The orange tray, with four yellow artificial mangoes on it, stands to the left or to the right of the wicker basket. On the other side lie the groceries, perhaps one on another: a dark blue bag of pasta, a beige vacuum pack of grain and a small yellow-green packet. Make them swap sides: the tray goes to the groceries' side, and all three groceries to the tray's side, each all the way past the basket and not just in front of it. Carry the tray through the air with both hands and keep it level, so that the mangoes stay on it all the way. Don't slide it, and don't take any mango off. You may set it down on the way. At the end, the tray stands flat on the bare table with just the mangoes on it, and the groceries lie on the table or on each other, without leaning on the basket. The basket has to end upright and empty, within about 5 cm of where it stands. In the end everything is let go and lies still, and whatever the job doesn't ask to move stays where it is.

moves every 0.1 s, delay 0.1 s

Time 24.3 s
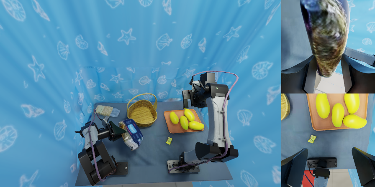C549 R580648350499589546600499503087 L478684323582534546530406514043

L525482513509500497490
L524481515510501497490
L525479518512500498490
L526478521514499499490
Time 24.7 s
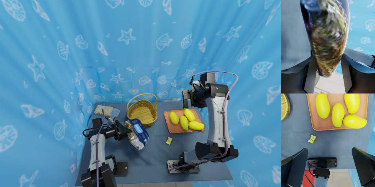C549 R580648350499589546600499503087 L487681323584532543529405515043

L530474527517497500490
L534467532520495499490
L545460537522493496490
L553452541524491492490
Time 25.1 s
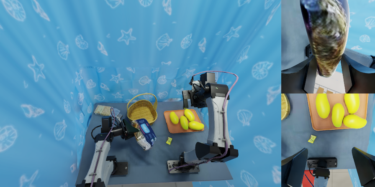C549 R580648350499589546600499503087 L499680323586533538529406517043

L563448544524490489490
L569445548524488486490
L574444549523486485490
L577434551525483481490
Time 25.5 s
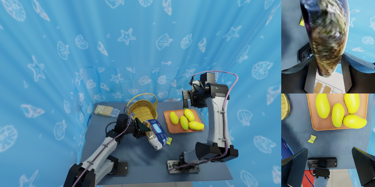C549 R580648350499589546600499503087 L519683324587539530534408522043

L580422553528482478490
L583415552530482474490
L586416545529484472490
L588418537527486471490
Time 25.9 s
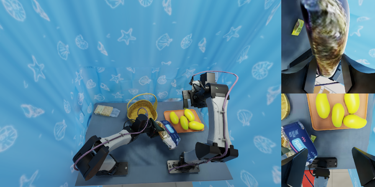C549 R580648350499589546600499503087 L542689327583547530540412526043

L589421526525490470490
L589422517523493469490
L589422507522497467490
L589423500521500467490
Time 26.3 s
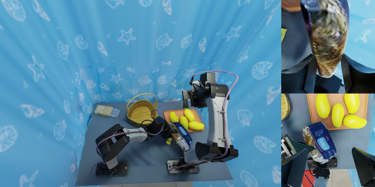C549 R580648350499589546600499503087 L565696325582549528544413524043

L588425493520503466490
L587425489519505465490
L585426486519505464490
L583427484518506463490
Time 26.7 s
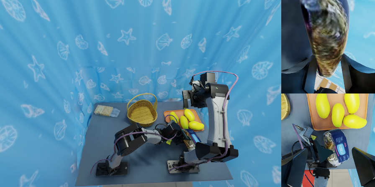C549 R580648350499589546600499503087 L587703316585550517547414519043

L573427489517505463490
L565428494516503462490
L548433504515499464490
L538438512515496465490
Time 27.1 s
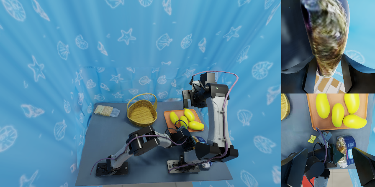C549 R580648350499589546600499503087 L601711307587549507548413514043

L528453515514495471490
L522472515512494477490
L517485514511494482490
L513498513509494486490
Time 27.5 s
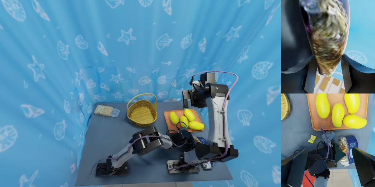C549 R580648350499589546600499503087 L604713306590544507543410511043

L509503513508493489490
L506508514507492492490
L504509514506491494490
L502512514505491496490
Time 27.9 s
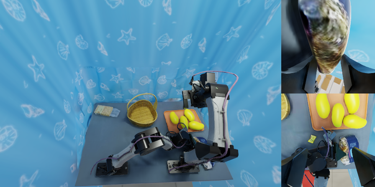C549 R580648350499589546600499503087 L605715306592539506539408508042

L501512514505491497490
L501511514505491497490
L500511514505491498490
L500511514505491498490
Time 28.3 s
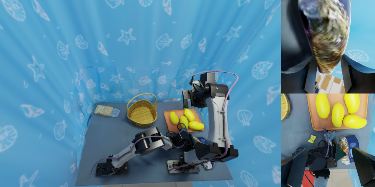C549 R580648350499589546600499503087 L606715306592538506538408507042

L500511514505491498490
L500511514505491498490
L500510513505492498490
L499509513504492499490
L498508512504492500490
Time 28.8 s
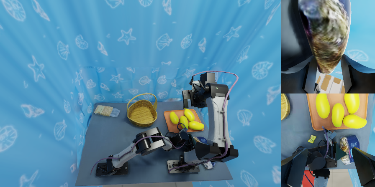C549 R580648350499589546600499503087 L606716306593535506535407507042

L498508512504492502490
L498507512503493503490
L498507511503494503490
L499505509503495502490
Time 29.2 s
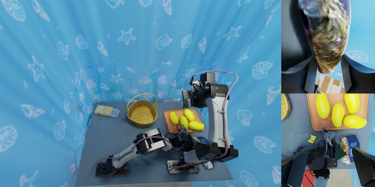C549 R580648350499589546600499503087 L607716306594534509533406507042

L498505508502496502490
L498505507502497502490
L498505506501498502490
L498505506
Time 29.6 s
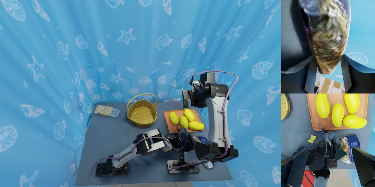C549 R580648350499589546600499503087 L607716306593534512533406506042

L498505506
L498505505
L498505505
L498505504
L498504504
L498504504
L498504503
L498504503
L498504503
L498504503
L498504503
L498504503
L498504502
L498504503
L498504502
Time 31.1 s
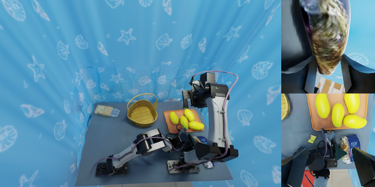C549 R580648350499589546600499503087 L607716307593534513533406506042

R504496505505499500495 L500502501500500503517
R507491509509497499495 L501500499499500503517
R515499517510496499489 L503495499500500502532
R519507522510494500492 L506488495499502500519
R531524529508492501484 L496488492499503500515
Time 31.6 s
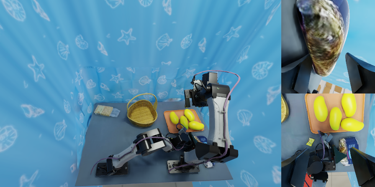C549 R584648353500587550600499503078 L608715309593533516533406505066

R541534536507491501488 L486491489499504500506
R549547540505491502483 L477490487498504501507
R552556543503490503489 L471488484497505501505
R553561542501490504486 L471479481497507501500
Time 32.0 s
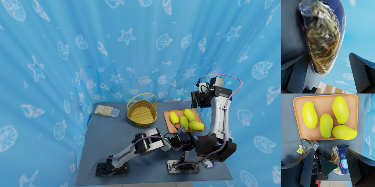C549 R598661360497586550600501504058 L604714311592534520533406505076

R552560540501490505491 L473470477497508500500
R552558538501491505488 L477464478497509500500
R551558535501491506493 L482457479497510500500
R547550533502492505492 L481462485496509505500
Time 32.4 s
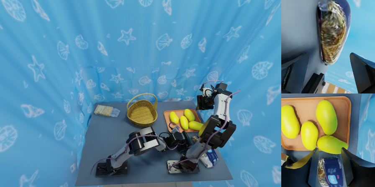C549 R615684369489589544599509507042 L593714312588541523541409507078

R542542531502493505495 L477467491495509509500
R528532524502495505500 L466472506496506517489
R517527518501496505500 L457476519497503524489
R505531508498497507500 L454468530501500526481
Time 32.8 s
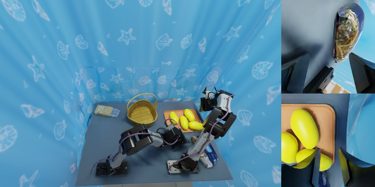C549 R628699376483590541598514510036 L581716317576561524560421510071

R501536504495497508500 L455458536505498527488
R499535501495498508500 L462449540509498524481
R498531500495498507500 L473438545513499519488
R498517500498499505500 L490432545515500510485
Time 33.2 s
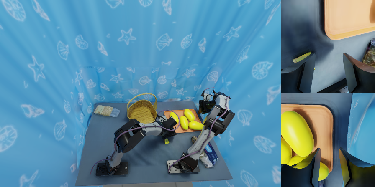C549 R629710377478591535597520510036 L559718334540586532587454515049

R499508501500499504500 L502433544515501504492
R499503502501499503500 L515450531511502498493
R499503502501499503500 L526466521508503493500
R499503502501499503500 L530489508502504492500
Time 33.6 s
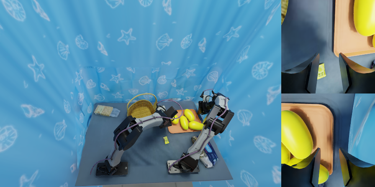C549 R629712377476591533597521510036 L551709349520587545595471513036

R499503502501499503500 L534500501499504490500
R500502502 L537496500499504487500
R500502501 L540488501499503484500
L543474502501503481500
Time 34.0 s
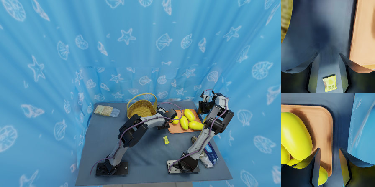C549 R629713378475591534597523511036 L547721349509591541598484513036

R498500499 L545467503502502479500
R498500498 L546464503503502478500
R498500498 L546464503503502478500
R499500498 L546464503503502478500
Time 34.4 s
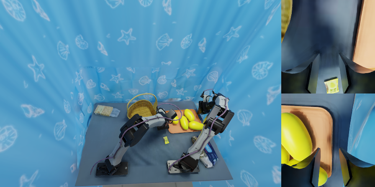C549 R629713378474590535597523511036 L546722349508591540598486513036

R498500498 L546464503503502478500
R499500498 L543466502502502479500
R499500498 L538470501501502481500
R499500498 L531475500501502484500
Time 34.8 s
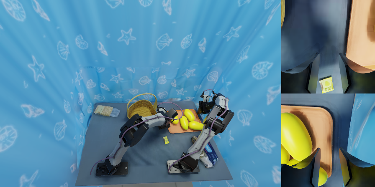C549 R629713378474590535597523511036 L550720350513590541597481513036

L524479499501502487500
L518482499502502491500
L512486499502502494500
L506493500501501497500
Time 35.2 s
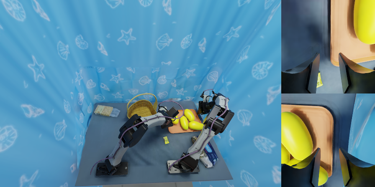C549 R629713378474590534596524511036 L556715350523588541595470512036

hold
L498502501
L498502501
L498502501
L498502501
L498502501
L498502501
L498502501
L498502501
L498502501
R500506499499500501500 L500507499499500503500
R500512499497499502500 L501512498498501505500
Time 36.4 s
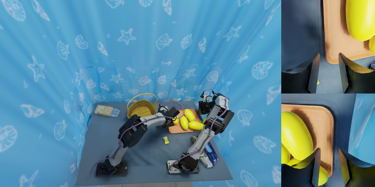C549 R629713377474590534596524511036 L558713350526587542594467511036

R501519499496499503500 L501519498497501505500
R500523499496499503500 L497532496496500508500
R499520498496500503500 L493542493494500510500
R499515499497500502500 L492542492494500510500
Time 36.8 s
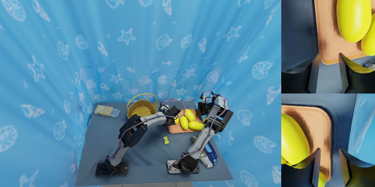C549 R629719378471591531596527511036 L560712352527586543593466510036

R500509500 L493532493495500508500
R500504500 L494523494496500507500
L495520494497500506500
L493521493497500506500
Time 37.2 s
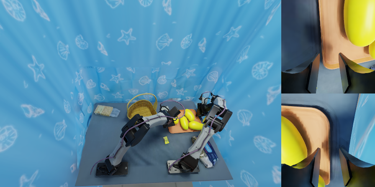C549 R629721377470591529595528511036 L560716352525588541594468511036

L492524492496500507500
L492524492496501507500
L492522492496500507500
L493515494497500505500
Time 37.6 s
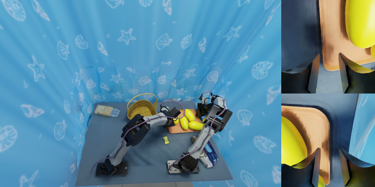C549 R629721377470591529595528511036 L560719351524589540595470511036

L495506497499500503500
L497500500
hold
hold
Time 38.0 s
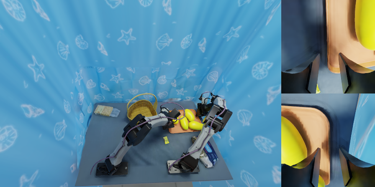C549 R629722377470591529595528511036 L559721350521590538596473511036

hold
hold
R500501500500500500478 L499500500500500500479
R500501500500500500478 L499499500500500500479
R499501500500500500481 L500500500500500500481
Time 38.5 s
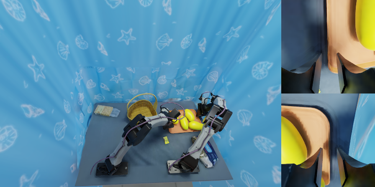C549 R629722377470591529595528511021 L559721350520590539596473512022

R499501500500500500493 L500499500500500500493
R499502501501500499500 L501500501
R500503502 L503501502501500499500
R499508501 L502506501
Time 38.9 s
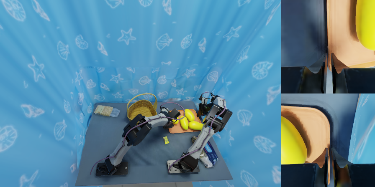C549 R629722377470591529595528511007 L559721350520590538596474512007

R497513498500500500500 L502511500500500500500
R496513497 L501512499
R497509498 L501511499
R497509497 L501510499
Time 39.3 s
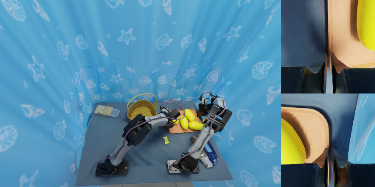C549 R629723378470591530595528511006 L558722350520590538596474512007

R497509496499501501500 L500509499
R497507496499501501494 L501507500500500500493
R497505497499500501494 L501505500500500500493
R498504497 L501505500
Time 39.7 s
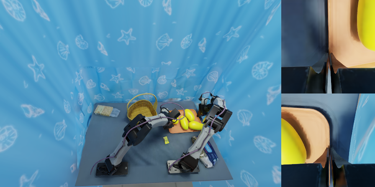C549 R629723377470591530595528510003 L558722350520590538596474511004

R498504497 L501505500
R499504498 L501505500
R499504498 L501505500
R499504498 L501505500
R499504498 L501505500
R499504498 L501505500
R499504498 L501505500
R499504498 L501505500
R499504498 L501504500
R499504498 L501504500
R499504498 L501504500
R499504498 L501504500
R499496499 L502496501500500499498
R499489500 L503488501
R502478505503499498498 L508474505503500495498
R505467509505499496498 L513460508505500492498
R505467509505499496498 L513461508505500493498
R505468508505499496498 L512462509504500493498
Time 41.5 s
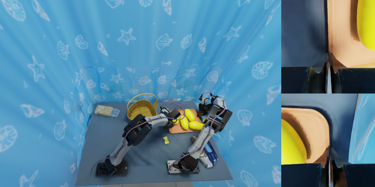C549 R629722378470591530596528509003 L559722350520590538596474511003

R503473506504499497498 L508464510504499493498
R501474504504499497499 L507466509504499494498
R502474505504499497499 L507467508504499494498
R501474505504499497499 L507467509504499494498
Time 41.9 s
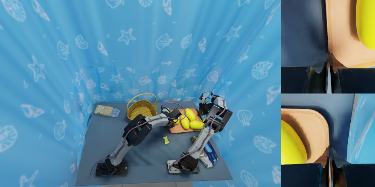C549 R630721379471591531596527510003 L560721349521590539596473510003

R502475505504499497499 L507468509504499494498
R501478504503499498499 L507471507503499494498
R499484502503499499499 L505475505503500495498
R498492501 L504481503502500496498
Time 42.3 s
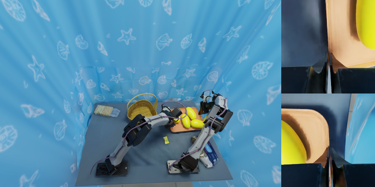C549 R631716380473590533596525510003 L561717350522589540595472510003

R497500500 L504487503502500496498
R498505500 L504492503501500497498
R498507500 L504495503
R498507500 L504495503
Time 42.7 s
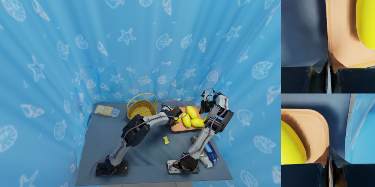C549 R631713380474590534597524511003 L561714350523588541595471510003

R498507500 L504495503
R498507500 L504496503
R498506500 L504496503
R499505501 L504496503501500497498
R499504500 L505496503501500497498
R499504500 L505496503501500497498
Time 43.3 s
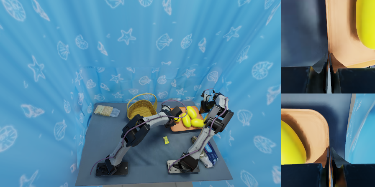C549 R630713380473590535596524511003 L561714350523588540595471510003

R499504500 L505497503
R500504499 L504497503
R500503499 L504497503
R500503499 L504497503
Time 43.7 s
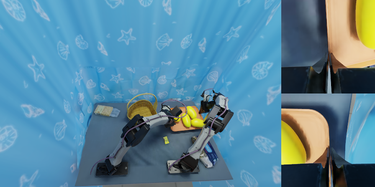C549 R630714380473590535596524511003 L561714350523588540595470510003

R500503499 L504498502
R500503499 L504498502
R499503499 L504498502
R499503499 L503499502
R499503498 L503499502
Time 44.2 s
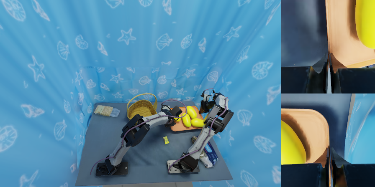C549 R631714380473590535596524512003 L561714351524588540595470510003

R499503498 L503499501
R498503498 L502499501
R498503498 L502499501
R498503498 L502499501
R498502498 L502499501
R498501498 L502499501
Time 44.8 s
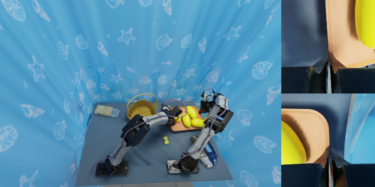C549 R631714380473590535596524512003 L561713351524588540595469510003

R498500498 L502499501
R498500498 L502499501
R498500498 L502499501
R499500498 L502499501
R496494494497501501498 L497495498500500501498
R493489490496501502498 L492492494499500503498
R487479483496502502498 L484483487498501504498
R481469475496503502498 L476475481498502505498
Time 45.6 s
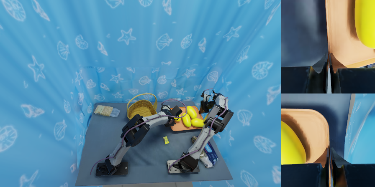C549 R631714380473590535596524512003 L561712351525588540595469510003

R472460466496504502498 L467471473497503505498
R468451460497504501498 L461471468497504505498
R464447458498505500498 L457471466498504505498
R461449458499505500498 L455474465497504506498
